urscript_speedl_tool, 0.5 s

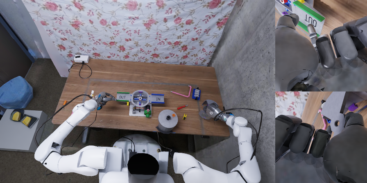R 610 1134 532, 41 48 77, 88 0 -47, 37, tips -60 -141 229, -59 -190 232, -21 -142 134, -1 -145 130, 17 -145 120. L -151 1094 577, 77 63 -9, -42 62 66, 23, tips -75 150 215, -74 183 215, -35 150 115, -15 151 116, 7 157 113. Camera 1264, 2 86 51, 100 -2 0

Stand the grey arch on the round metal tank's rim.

speedl(in_tool([0.002, 0.000, -0.002, 0.00, 0.00, -0.01]), a=5) # right
rq_move(255) # right
set_thumb([0.000, 0.000, 0.000]) # right
set_index([0.000, 0.000, 0.000]) # right
set_middle([0.000, 0.000, 0.000]) # right
set_ring([0.000, 0.000, 0.000]) # right
set_little([0.000, 0.000, 0.000]) # right
speedl(in_tool([0.000, 0.000, 0.000, 0.00, 0.00, 0.00]), a=5) # left
rq_move(188) # left
set_thumb([0.000, 0.000, 0.000]) # left
set_index([0.000, 0.000, 0.000]) # left
set_middle([0.000, 0.000, 0.000]) # left
set_ring([0.000, 0.000, 0.000]) # left
set_little([0.000, 0.000, 0.000]) # left
